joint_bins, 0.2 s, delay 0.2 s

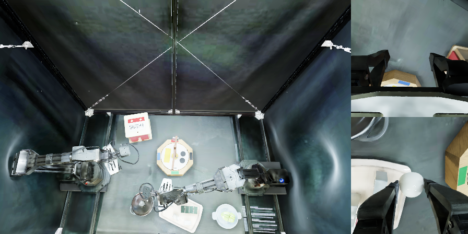R joints 15 37 -24 -12 80 27, -95 27 78, 22 -1 -98, 96 -15 22, 37. L joints 9 -42 49 4 71 -16, 43 296 178, 9 -20 -98, 91 41 0, 64. Camera -206 -10 1247, 44 0 -90, 2 -100 1

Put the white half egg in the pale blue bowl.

136 122 138 126 126 145 116 128 128 128 128 128 128 255
